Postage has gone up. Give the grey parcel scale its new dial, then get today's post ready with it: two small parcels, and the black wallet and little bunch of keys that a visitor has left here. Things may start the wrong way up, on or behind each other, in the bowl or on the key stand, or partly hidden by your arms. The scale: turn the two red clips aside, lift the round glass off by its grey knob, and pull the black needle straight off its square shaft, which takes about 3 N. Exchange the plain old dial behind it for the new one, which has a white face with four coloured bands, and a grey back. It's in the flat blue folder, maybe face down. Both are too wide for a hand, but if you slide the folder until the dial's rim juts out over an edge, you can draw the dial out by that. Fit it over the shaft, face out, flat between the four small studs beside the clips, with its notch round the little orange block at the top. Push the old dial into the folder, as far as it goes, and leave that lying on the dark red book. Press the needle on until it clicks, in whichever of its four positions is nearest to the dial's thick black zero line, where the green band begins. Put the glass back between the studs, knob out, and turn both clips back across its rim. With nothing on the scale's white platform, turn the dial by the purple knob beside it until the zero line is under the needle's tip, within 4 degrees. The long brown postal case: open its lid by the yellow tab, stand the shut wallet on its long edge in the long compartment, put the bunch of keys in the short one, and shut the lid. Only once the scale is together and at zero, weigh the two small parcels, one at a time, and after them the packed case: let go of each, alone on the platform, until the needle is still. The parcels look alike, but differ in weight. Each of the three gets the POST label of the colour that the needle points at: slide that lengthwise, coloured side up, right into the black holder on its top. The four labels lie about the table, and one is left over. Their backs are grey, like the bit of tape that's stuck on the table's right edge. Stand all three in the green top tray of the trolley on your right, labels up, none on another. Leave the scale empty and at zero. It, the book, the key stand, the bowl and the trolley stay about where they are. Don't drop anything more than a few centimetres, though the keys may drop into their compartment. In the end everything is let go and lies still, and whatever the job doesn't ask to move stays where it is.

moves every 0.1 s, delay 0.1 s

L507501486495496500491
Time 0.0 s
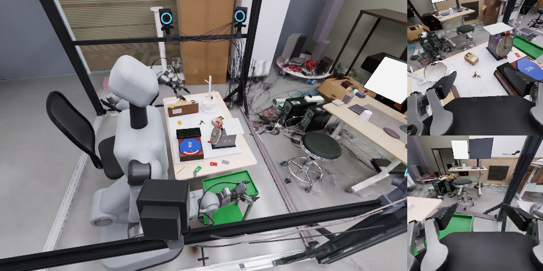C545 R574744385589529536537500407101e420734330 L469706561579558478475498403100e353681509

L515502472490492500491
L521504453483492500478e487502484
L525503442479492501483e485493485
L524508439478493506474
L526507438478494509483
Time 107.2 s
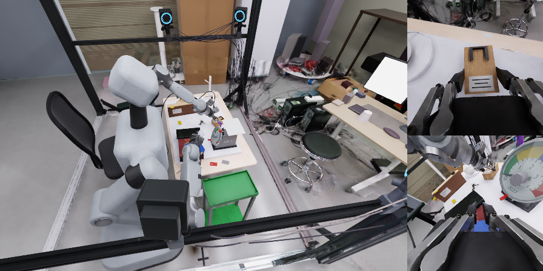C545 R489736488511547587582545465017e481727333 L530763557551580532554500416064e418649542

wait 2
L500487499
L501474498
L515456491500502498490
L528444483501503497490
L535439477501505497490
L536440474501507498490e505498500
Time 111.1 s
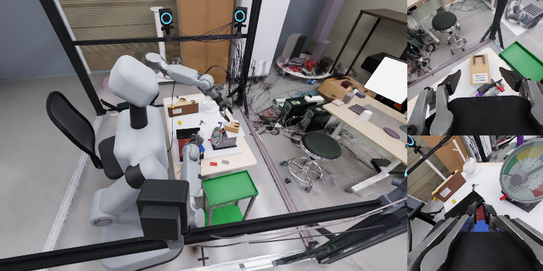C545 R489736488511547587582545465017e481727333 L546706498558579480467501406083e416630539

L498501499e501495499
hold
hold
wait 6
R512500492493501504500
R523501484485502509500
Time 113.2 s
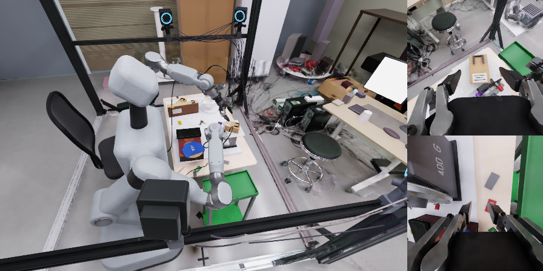C545 R523752459509596525516524404039e513700350 L545705498557580480467500406083e416628539

R535529489486526497500
R525522492487523494500e514464537
R516514495489515494500e510467533
R517509496492511494500
R509505498496506497500
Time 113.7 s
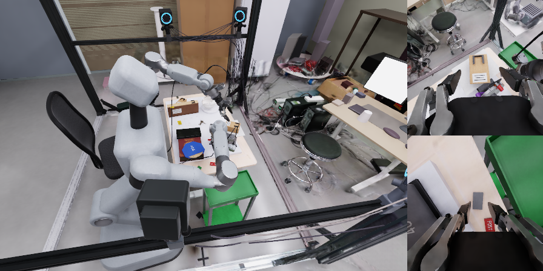C545 R538765454519598496471502404042e521684366 L545705498557580480467500406083e416628539

R502502500e501493506
Re502493502
R501499501
hold
hold
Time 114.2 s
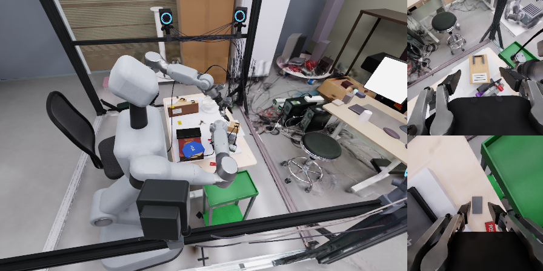C545 R540766454520598493468500405042e521681369 L545705498557579480467500406083e416628539

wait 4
R503509500
R505519500500501501500
R504521497
R503515497
R502509498e501497500
R502507499e502496500
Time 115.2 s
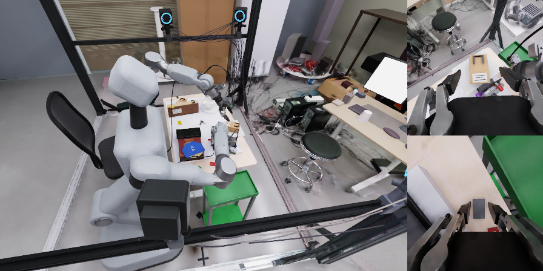C545 R541773454519598493467500405042e520684369 L545705498557579480467500406084e416628539

R503503498500500499460
R502501499500500500460
R501501499500500500469
R501501499500500500472
R501501499500500500472
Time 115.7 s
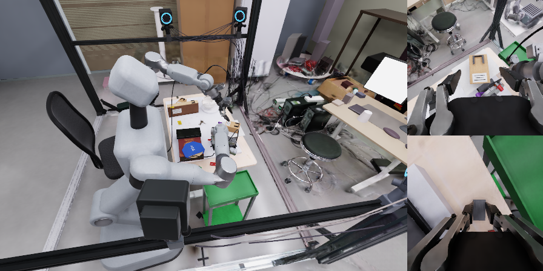C545 R542774454519598493468500405029e520683370 L545705498557580480467500406084e416628539

R500501499500500500472
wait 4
R500488500501501499490 L500494504499502499500
R500474501503501497490 L499489507497504499500
R501464511514503488490 L501485514496504498492
R500464518524505480490 L501485515496504498492e493492497
R491464517527503479490 L501485515496504498490e494487496
R485464515527501479490 L501485516497504498494
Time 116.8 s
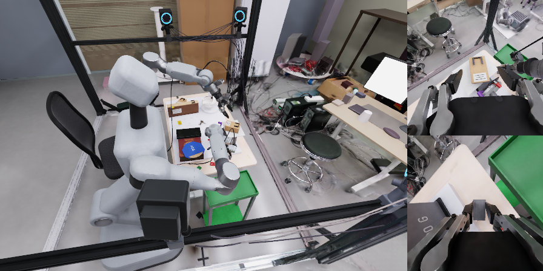C545 R545760458540591514463529412029e521683358 L544700500557577470459494409076e413629539

R485460513527498478490 L501486514495505498493
R482460511526496478490 L501487511494506497495
R481460510526495480490e449571459 L501490511495506497493e502489497
R483459510525494479490e449556463 L500492508495506497495e505486496
R487459509523492478490 L499495505495507498493
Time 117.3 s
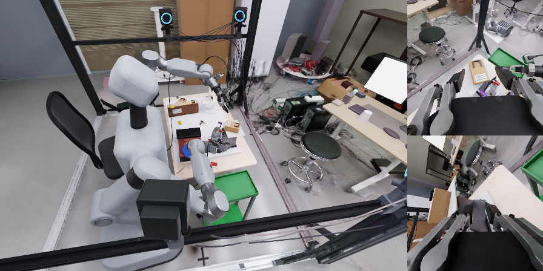C545 R542737465570548552493578438029e507706338 L543694503555570455448488416066e412626538

R489460510522490477490 L499497502495507498495
R493461511520488476490e463522472 L498501500495507498493
R496466511518487476490e464521479 L498501497494507498495
R501468510517486476490 L497502495494507498493
R504470511516485475490 L497502493494507498495
